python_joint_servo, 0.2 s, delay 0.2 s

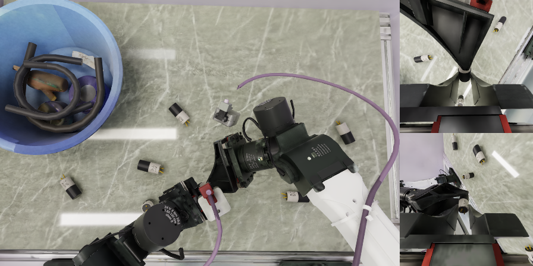R joints 27 106 83 -49 -55 13, 253 -11 167, -22 80 -55, 29 -49 -83, 27. L joints -48 77 51 -15 8 6, 231 18 144, 39 -65 -65, -85 -53 1, 31. Camera 307 29 701, 10 -3 -99, 2 -100 3
right.servo_j([0.478, 1.858, 1.443, -0.847, -0.951, 0.225])
right.gripper.move(0.027)
left.servo_j([-0.835, 1.341, 0.890, -0.258, 0.146, 0.112])
left.gripper.move(0.031)

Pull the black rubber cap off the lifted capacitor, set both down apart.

right.servo_j([0.404, 1.891, 1.582, -1.049, -0.954, 0.098])
right.gripper.move(0.000)
left.servo_j([-0.838, 1.337, 0.882, -0.256, 0.130, 0.112])
left.gripper.move(0.000)
